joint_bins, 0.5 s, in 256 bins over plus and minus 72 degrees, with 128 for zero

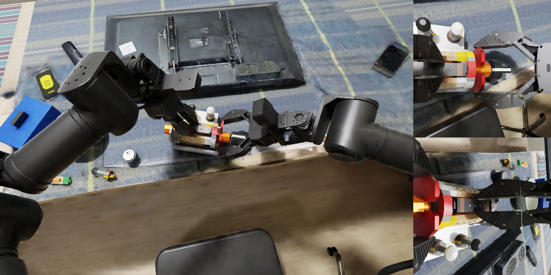R joints -56 -65 70 -121 -59 30 19, 444 -53 60, 26 74 -62, 95 -32 1, 88. L joints -78 34 -73 -96 11 40 -80, 468 22 106, -9 -40 -91, -94 32 -5, 21. Camera 184 30 691, 38 -7 -92, -17 -98 0

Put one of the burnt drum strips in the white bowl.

128 128 128 128 128 128 128 113 130 129 130 130 130 124 128 0
